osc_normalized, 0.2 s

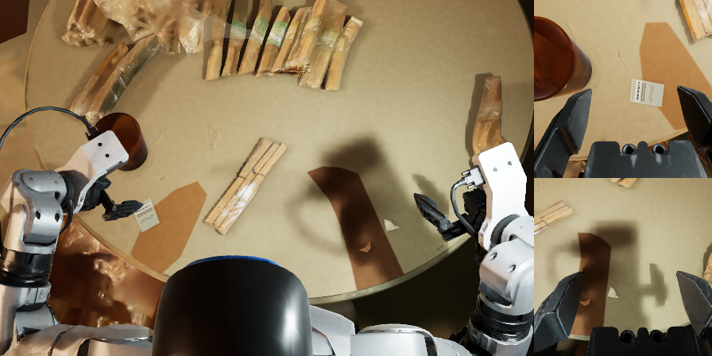R 239 -273 188, 71 33 -62, 39 -92 -4, 84. L 276 215 101, 35 -48 -81, -80 -60 1, 77. Camera 2 -9 850, 36 -1 -93, -1 -100 1

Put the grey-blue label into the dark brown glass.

[0.000, 0.000, 0.000, 0.000, 0.000, 0.000, -1.00, -0.039, -0.031, -0.108, 0.017, 0.032, -0.087, -0.83]
